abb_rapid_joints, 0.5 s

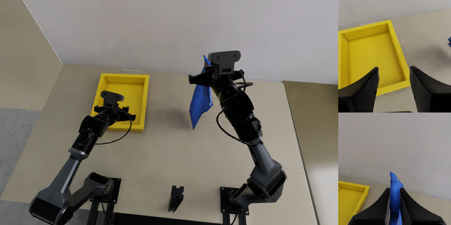R joints 50 90 -125 -32 69 27, 328 -87 542, 90 23 -36, 24 -97 -1, 12. L joints -16 56 -56 6 46 -5, 283 233 299, 75 -13 -65, -17 -99 0, 42. Camera -139 12 1032, 50 3 -87, 9 -100 2
T_ROB_R: MoveAbsJ [49.8,89.5,-124.9,-32.0,69.4,26.5], vmax, fine, tool0;
T_ROB_R: g_MoveTo 11.7;
T_ROB_L: MoveAbsJ [-15.6,55.6,-55.5,6.0,46.3,-4.9], vmax, fine, tool0;
T_ROB_L: g_MoveTo 41.7;

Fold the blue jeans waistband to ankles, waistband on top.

T_ROB_R: g_MoveTo 0.0;
T_ROB_L: g_MoveTo 42.5;
